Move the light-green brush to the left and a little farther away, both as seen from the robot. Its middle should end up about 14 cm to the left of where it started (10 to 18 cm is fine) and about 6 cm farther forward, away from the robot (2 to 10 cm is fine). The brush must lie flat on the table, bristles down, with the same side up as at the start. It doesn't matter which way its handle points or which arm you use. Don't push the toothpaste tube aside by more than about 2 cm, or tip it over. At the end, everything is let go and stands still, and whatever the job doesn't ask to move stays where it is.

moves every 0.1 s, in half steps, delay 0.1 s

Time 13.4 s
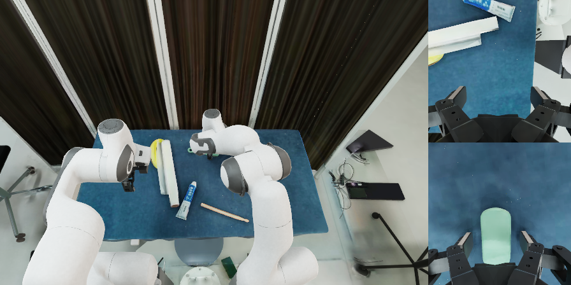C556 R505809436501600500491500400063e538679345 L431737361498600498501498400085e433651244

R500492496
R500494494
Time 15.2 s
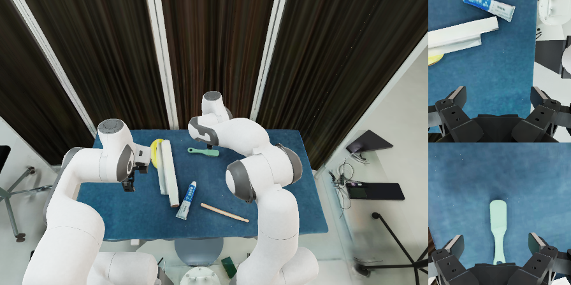C556 R505782437501600500490500400085e541667336 L431737361498600498501498400085e433651244

R498508494
R498506496
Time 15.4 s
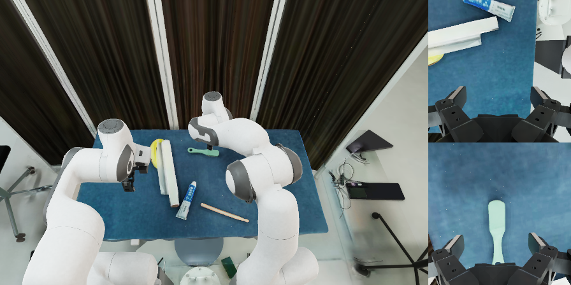C556 R505782436501600499490499401085e541667336 L431737361498600498501498400085e433651244

hold
hold
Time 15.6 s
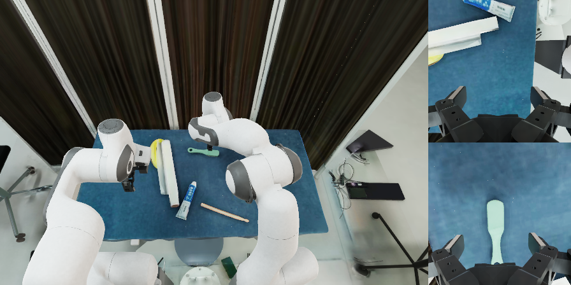C556 R505783436500600498490498400085e541667336 L431737361498600498501498400085e433651244

hold
hold
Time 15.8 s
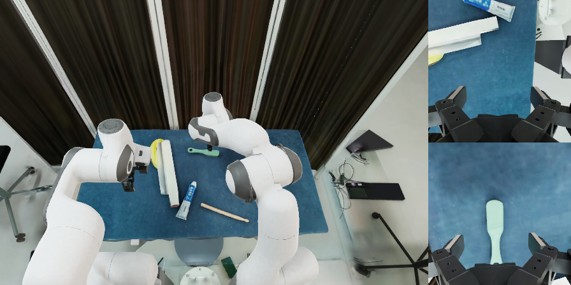C556 R505783436500600498491498400085e541667336 L431737361498600498501498400085e433651244

hold
hold
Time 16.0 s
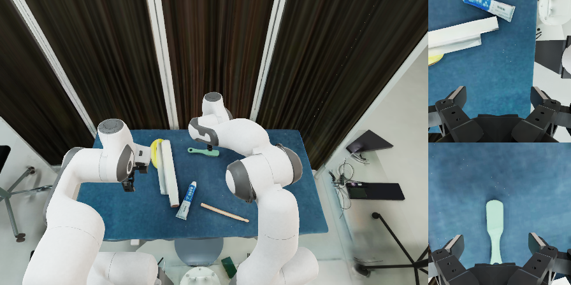C556 R505783436500600498491498400085e541667336 L431737361498600498501498400085e433651244

hold
hold
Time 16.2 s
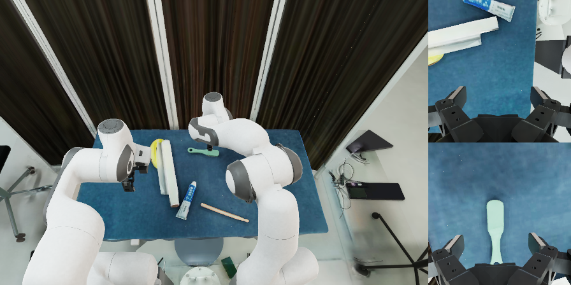C556 R505783436500600499491499400085e541667336 L431737361498600498501498400085e433651244

hold
hold
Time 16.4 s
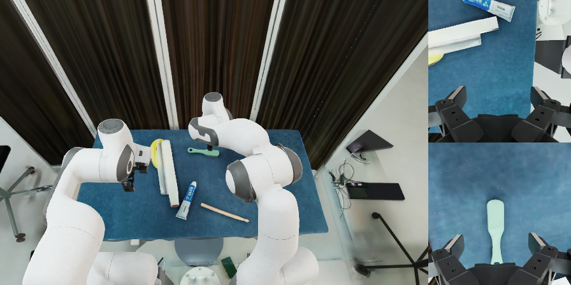C556 R505783436500600499491499400085e541667336 L431737361498600498501498400085e433651244

hold
hold
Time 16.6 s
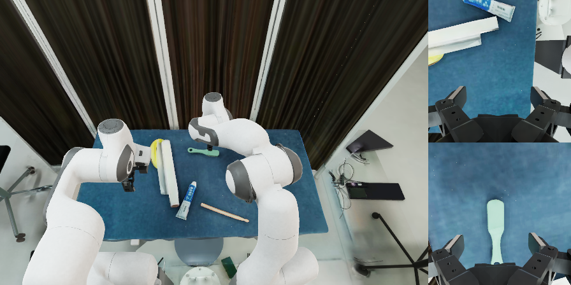C556 R505783436500600499491499400085e541667336 L431737361498600498501498400085e433651244

hold
hold
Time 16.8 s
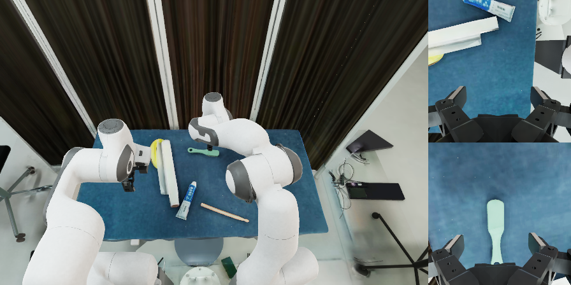C556 R505783436500600499491499400085e541667336 L431737361498600498501498400085e433651244

hold
hold
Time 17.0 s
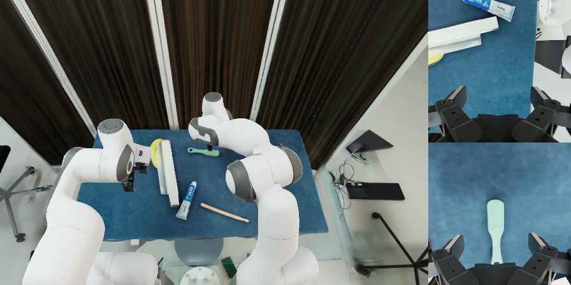C556 R505783436500600499491499400085e541667336 L431737361498600498501498400085e433651244

hold
hold
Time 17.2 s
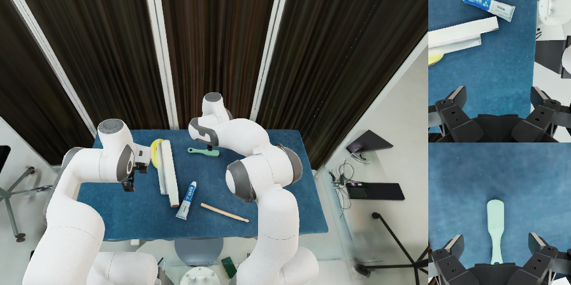C556 R505783436500600499491499400085e541667336 L431737361498600498501498400085e433651244

hold
hold
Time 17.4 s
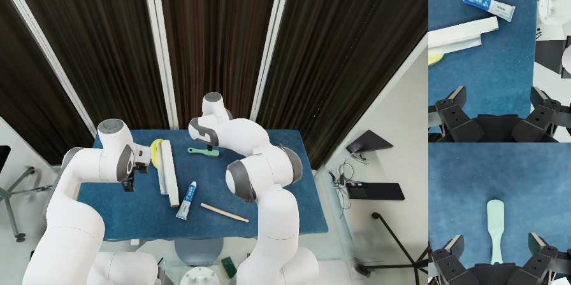C556 R505783436500600499491499400085e541667336 L431737361498600498501498400085e433651244

done
